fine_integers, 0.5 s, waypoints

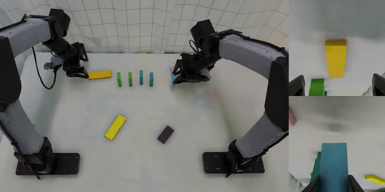R 297 -128 86, 2 50 -87, -99 -12 -9, 31. L 352 219 68, 4 -34 -94, 99 12 0, 76. Camera -91 4 738, 43 -2 -90, -1 -100 2
29701,-12830,8552,-20439,17589,4551,3065,35235,21871,6801,18910,21430,-3350,7554

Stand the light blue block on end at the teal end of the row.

32282,-10040,7522,-18145,17948,6839,0,35235,21872,6808,18896,21439,-3347,7602
